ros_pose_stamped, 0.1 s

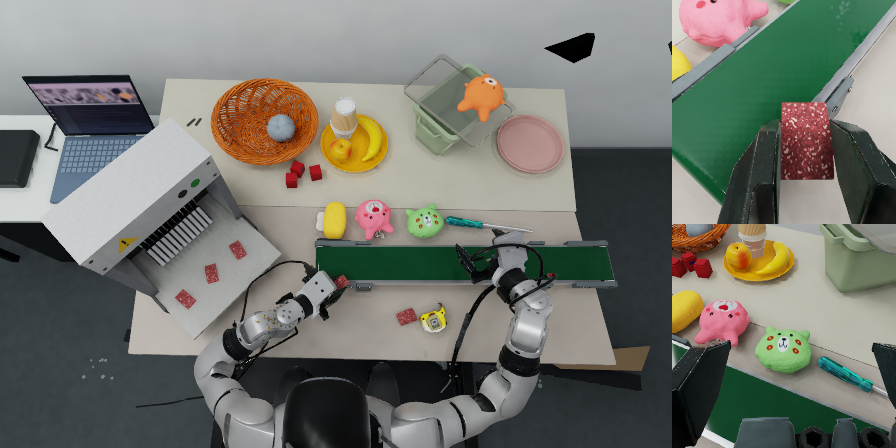R 351 -293 226, 84 34 -43, 38 -93 -1, 82. L 288 -9 95, 53 -68 -51, -78 -62 0, 26. Camera 79 -5 1034, 36 0 -93, 0 -100 0
right_pose: {position: {x: 0.3509, y: -0.2925, z: 0.2256}, orientation: {x: -0.830, y: -0.161, z: -0.524, w: 0.105}}
right_gripper: {position: 0.0818}
left_pose: {position: {x: 0.2884, y: -0.0092, z: 0.0955}, orientation: {x: 0.781, y: -0.379, z: 0.447, w: 0.216}}
left_gripper: {position: 0.0256}

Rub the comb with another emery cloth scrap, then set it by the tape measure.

right_pose: {position: {x: 0.3508, y: -0.2925, z: 0.2255}, orientation: {x: -0.830, y: -0.160, z: -0.523, w: 0.106}}
left_pose: {position: {x: 0.2731, y: -0.0475, z: 0.0823}, orientation: {x: 0.763, y: -0.417, z: 0.431, w: 0.242}}
left_gripper: {position: 0.0000}
